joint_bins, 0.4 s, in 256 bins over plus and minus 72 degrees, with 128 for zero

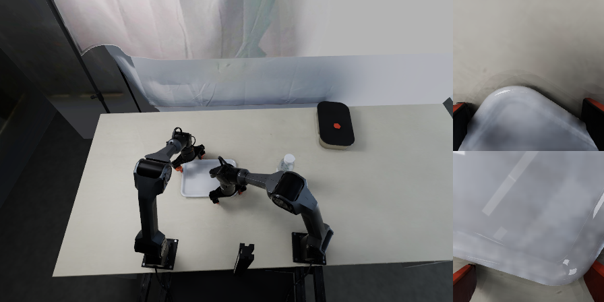R joints 63 121 -77 0 53 33, 218 18 15, -2 -2 -100, 38 -92 1, 100. L joints -10 122 -79 -2 47 -50, 384 191 16, -2 0 -100, 59 -81 -1, 100. Camera -154 34 1020, 51 -1 -86, -3 -100 0

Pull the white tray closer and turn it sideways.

131 127 130 128 127 139 255 126 129 126 128 129 134 255
